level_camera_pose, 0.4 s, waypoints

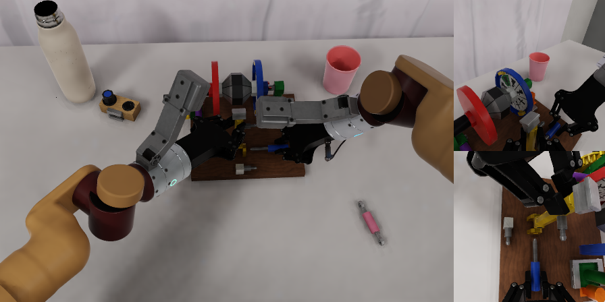R 95 741 449, -50 84 20, -4 -26 97, 11. L 16 669 448, 63 37 68, 75 -4 -66, 13. Camera 774, 0 86 51, 100 0 0
R524685362450584520496474597011 L504667362563537568575496434013

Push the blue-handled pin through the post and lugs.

R524685362450584520496474597000 L504668362563538568575497433000
